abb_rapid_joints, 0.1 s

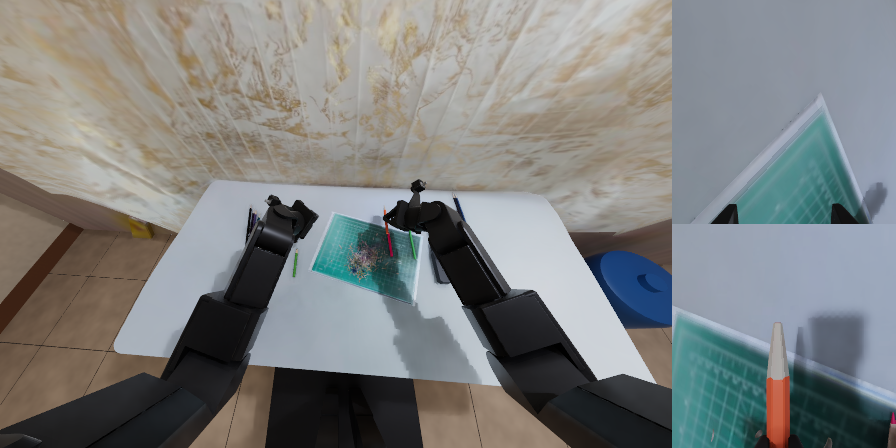R joints -8 16 19 -94 -53 -21 59, 538 -126 77, 44 51 -74, -2 -82 -58, 6. L joints 8 -7 -19 100 62 56 -44, 533 101 75, 52 -39 -76, 52 -56 65, 35. Torso joints 41. Base. Camera 218 27 594, 50 0 -87, 0 -100 0
T_ROB_R: MoveAbsJ [-8.5,16.3,18.9,-94.4,-53.3,-21.1,58.5], vmax, fine, tool0;
T_ROB_R: g_MoveTo 6.1;
T_ROB_L: MoveAbsJ [7.8,-7.0,-18.9,100.0,61.9,55.8,-43.8], vmax, fine, tool0;
T_ROB_L: g_MoveTo 34.6;
Set_torso [40.6];
Set_base [0.0,0.0,0.0];

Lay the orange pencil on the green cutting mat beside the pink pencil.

T_ROB_R: MoveAbsJ [-8.2,18.3,24.1,-97.5,-43.2,-27.1,60.6], vmax, fine, tool0;
T_ROB_R: g_MoveTo 0.0;
T_ROB_L: MoveAbsJ [11.3,-7.0,-24.7,100.4,54.8,68.3,-43.5], vmax, fine, tool0;
T_ROB_L: g_MoveTo 35.6;
